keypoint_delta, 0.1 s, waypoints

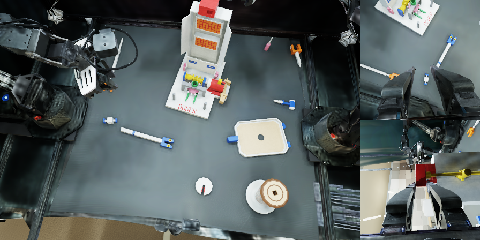R 126 485 566, -89 1 -46, 1 100 1, 19. L -177 593 355, 51 85 14, 26 0 -97, 27. Camera 802, 1 93 38, 100 -1 0

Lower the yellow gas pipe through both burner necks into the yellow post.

R501506499499518504498479504 L501500500500501495497501504
